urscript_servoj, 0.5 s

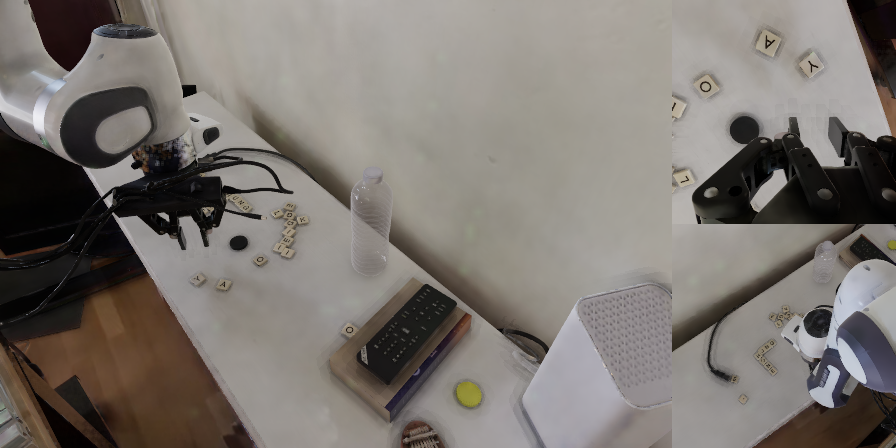R joints -11 33 -3 -150 -26 182 -42, 371 -57 43, -2 0 -100, -82 58 2, 34. Camera 177 -588 575, 51 50 -70, 69 -73 -3
servoj([-0.1968, 0.5675, -0.0484, -2.6165, -0.4471, 3.1781, -0.7351])
rq_move(158)

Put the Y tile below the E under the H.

servoj([-0.2703, 0.5384, -0.1190, -2.6662, -0.6636, 3.2311, -1.0087])
